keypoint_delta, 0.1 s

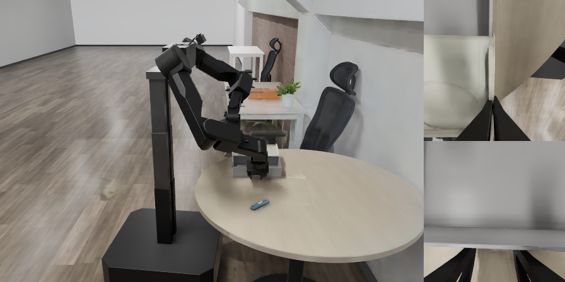R 213 783 1632, 1 88 48, 100 1 -5, 44. L 110 718 1854, 0 100 0, -100 0 5, 2. Base. Camera 799, 0 34 94, 100 0 0

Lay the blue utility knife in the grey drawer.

R500497493495502498504502497 L500500500505500500496500500 B500500500
